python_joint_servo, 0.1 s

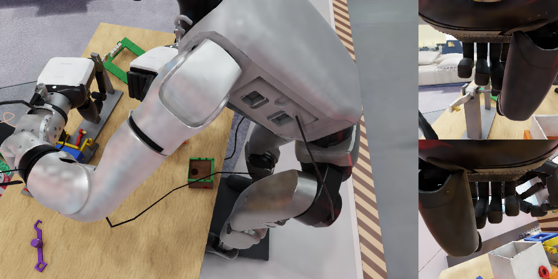R joints -55 -80 73 -8 -50 -15 -69, 122 17 316, -11 76 -64, 37 63 69, 24, tips 6 97 210, -10 165 199, -14 79 131, -32 79 122, -51 87 115. L joints -87 55 -41 20 43 -52 8, 268 -23 317, -35 -26 -90, -4 96 -26, 15, tips -57 -99 196, -69 -159 185, -50 -79 119, -66 -78 108, -83 -83 96. Camera -54 359 879, 8 -48 -87, -99 -17 0
right.servo_j([-0.961, -1.393, 1.266, -0.134, -0.867, -0.270, -1.207])
right.gripper.move(0.024)
right.move_thumb(0.006, 0.097, 0.210)
right.move_index(-0.010, 0.165, 0.199)
right.move_middle(-0.014, 0.079, 0.131)
right.move_ring(-0.032, 0.079, 0.122)
right.move_little(-0.051, 0.087, 0.115)
left.servo_j([-1.518, 0.967, -0.723, 0.344, 0.753, -0.913, 0.134])
left.gripper.move(0.015)
left.move_thumb(-0.057, -0.099, 0.196)
left.move_index(-0.069, -0.159, 0.185)
left.move_middle(-0.050, -0.079, 0.119)
left.move_ring(-0.066, -0.078, 0.108)
left.move_little(-0.083, -0.083, 0.096)

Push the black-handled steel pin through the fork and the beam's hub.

right.gripper.move(0.029)
left.servo_j([-1.550, 0.943, -0.736, 0.408, 0.782, -0.950, 0.165])
left.gripper.move(0.000)
